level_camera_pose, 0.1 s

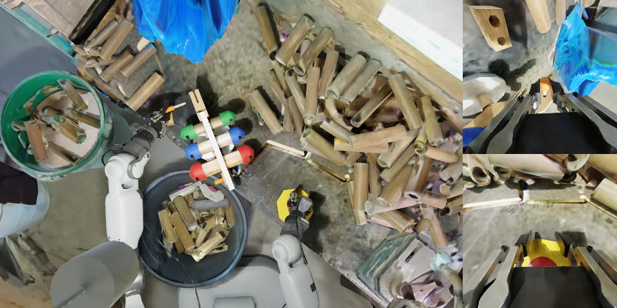R 297 1298 -42, 37 68 63, 86 0 -51, 50. L -226 1129 253, 37 56 74, -26 -70 66, 16. Camera 1321, 0 100 8, 100 0 0
R574824240537568563586500449050 L443782313537556574474430566016

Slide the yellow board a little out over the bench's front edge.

R575827240538569561585500448050 L443782313537556574474430566000
